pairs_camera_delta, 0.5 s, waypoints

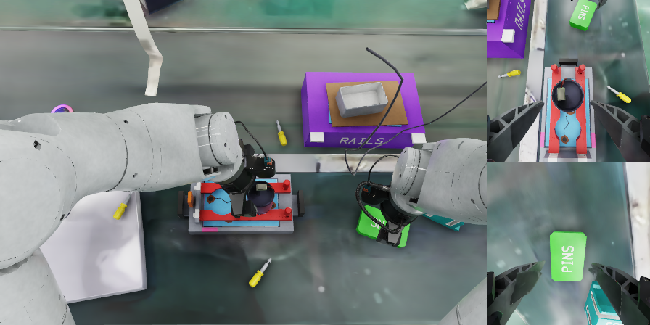R 320 129 818, 8 41 91, 35 -86 36, 78. L 19 58 778, 33 35 87, 1 93 -38, 78. Camera 859, 1 -38 -92

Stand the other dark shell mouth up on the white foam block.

R: position x=+0 y=+0 z=+0 rotation rx=+0.0 ry=+0.0 rz=+0.0 grip=+1 | L: position x=+16 y=+18 z=+41 rotation rx=-0.1 ry=+0.0 rz=+0.1 grip=-29
